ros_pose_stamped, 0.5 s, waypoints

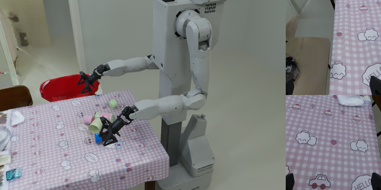R 608 -281 236, 81 -10 -57, 1 -98 19, 89. L 606 295 234, 80 8 -60, -1 -99 -14, 89. Base. Head 0 66. Camera 838 1436 1320, -32 -76 -56, -92 38 0
right_pose: {position: {x: 0.6082, y: -0.2813, z: 0.2358}, orientation: {x: 0.885, y: 0.050, z: 0.455, w: 0.083}}
right_gripper: {position: 0.0894}
left_pose: {position: {x: 0.6060, y: 0.2950, z: 0.2341}, orientation: {x: -0.893, y: 0.034, z: -0.444, w: 0.060}}
left_gripper: {position: 0.0893}
base: {forward: 0.0000, left: 0.0000, turn_left: 0.000}
head: {pan: 0.000, tilt: 1.157}

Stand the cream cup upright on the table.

right_pose: {position: {x: 0.5906, y: -0.2010, z: 0.1859}, orientation: {x: 0.820, y: 0.290, z: 0.465, w: 0.163}}
base: {forward: -0.0001, left: 0.0002, turn_left: 0.000}
